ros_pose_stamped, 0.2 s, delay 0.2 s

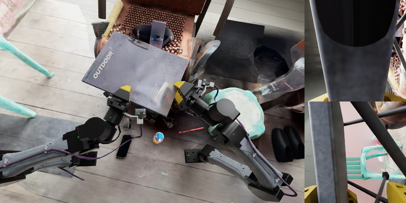R 250 -134 577, 69 72 -5, 0 -6 -100, 58. L 236 47 596, 91 -41 5, 5 0 -100, 11. Camera 14 -3 1057, 36 -7 -93, -3 -100 7
right_pose: {position: {x: 0.2502, y: -0.1338, z: 0.5771}, orientation: {x: -0.677, y: 0.257, z: -0.272, w: 0.634}}
right_gripper: {position: 0.0582}
left_pose: {position: {x: 0.2359, y: 0.0475, z: 0.5960}, orientation: {x: -0.368, y: 0.584, z: -0.604, w: 0.398}}
left_gripper: {position: 0.0111}

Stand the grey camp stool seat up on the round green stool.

right_pose: {position: {x: 0.2754, y: -0.1078, z: 0.5960}, orientation: {x: -0.661, y: 0.252, z: -0.284, w: 0.647}}
right_gripper: {position: 0.0576}
left_pose: {position: {x: 0.2350, y: 0.0476, z: 0.5968}, orientation: {x: -0.366, y: 0.586, z: -0.606, w: 0.395}}
left_gripper: {position: 0.0000}
